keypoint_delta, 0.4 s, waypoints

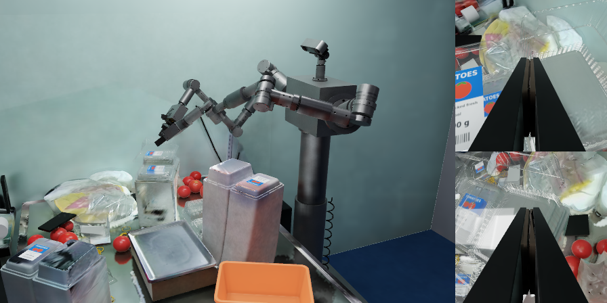R -314 616 1925, -52 72 -47, -41 27 87, 0. L -314 618 1807, -76 63 17, 27 6 96, 0. Camera 969, 0 34 94, 100 0 0

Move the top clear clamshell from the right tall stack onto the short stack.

R536500481509499493506499492 L549501485496500488499500488
